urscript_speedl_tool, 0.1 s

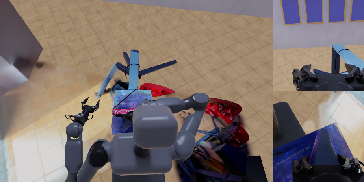R -65 1214 382, -41 91 -5, -83 -34 44, 72. L -318 1097 537, 23 27 94, 97 -1 -23, 89. Camera 1283, 1 88 48, 100 -1 0

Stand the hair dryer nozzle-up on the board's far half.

speedl(in_tool([-0.053, 0.082, -0.163, -0.44, 0.58, 0.29]), a=5) # right
rq_move(165) # right
speedl(in_tool([0.000, 0.000, 0.000, 0.00, 0.00, 0.00]), a=5) # left
rq_move(0) # left
